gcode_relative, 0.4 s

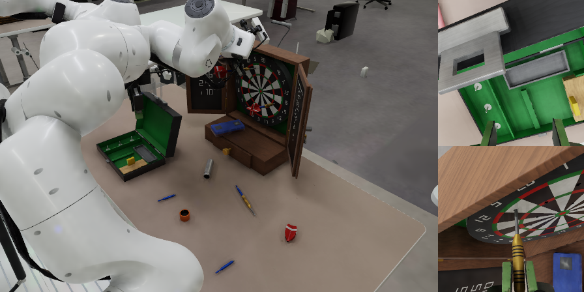R 637 27 289, 65 27 -71, -18 -85 -50, 10. L 362 208 163, -1 0 -100, -33 -95 0, 54. Camera -81 -697 720, 54 61 -58, 75 -66 0

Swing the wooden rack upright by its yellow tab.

T1 G91 G1 X0.0 Y0.0 Z0.0 A0.0 B0.0 C0.0 S0.1
T2 G91 G1 X-28.1 Y-8.2 Z-3.5 A0.0 B-0.1 C-16.5 S0.2
